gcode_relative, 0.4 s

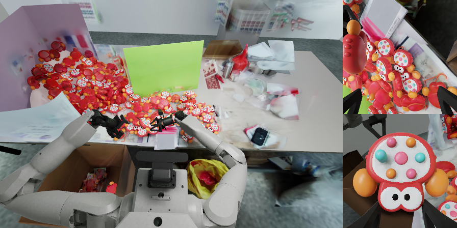R 534 115 174, -36 92 -13, 88 29 -37, 50. L 465 269 246, 25 -48 -84, -57 63 -53, 90. Camera -85 -24 1097, 63 0 -78, 4 -100 2

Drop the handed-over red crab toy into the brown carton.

T1 G91 G1 X0.0 Y0.0 Z0.0 A0.0 B0.0 C0.0 S35.4
T2 G91 G1 X40.4 Y-48.5 Z25.5 A-0.1 B-3.0 C-3.7 S89.7
